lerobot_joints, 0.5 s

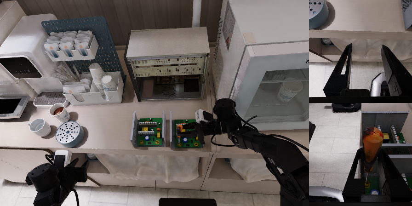R joints 26 118 -70 -19 60 -26, 346 -4 153, 1 97 -23, 100 -2 -1, 20. L joints 23 57 -37 17 -21 14, 224 358 168, 82 -2 -58, -3 -100 0, 38. Camera 0 6 845, 56 12 -82, 4 -99 -12
{"right_j1.pos": 26.1, "right_j2.pos": 117.6, "right_j3.pos": -69.7, "right_j4.pos": -18.6, "right_j5.pos": 59.6, "right_j6.pos": -25.7, "right_grip.pos": 20, "left_j1.pos": 23.5, "left_j2.pos": 56.9, "left_j3.pos": -36.7, "left_j4.pos": 16.5, "left_j5.pos": -21.1, "left_j6.pos": 13.6, "left_grip.pos": 37}

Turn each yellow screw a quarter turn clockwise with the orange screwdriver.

{"right_j1.pos": 26.4, "right_j2.pos": 117.1, "right_j3.pos": -63.7, "right_j4.pos": -27.6, "right_j5.pos": 57.3, "right_j6.pos": -21.7, "right_grip.pos": 0, "left_j1.pos": 23.5, "left_j2.pos": 56.9, "left_j3.pos": -36.7, "left_j4.pos": 16.5, "left_j5.pos": -21.1, "left_j6.pos": 13.6, "left_grip.pos": 38}
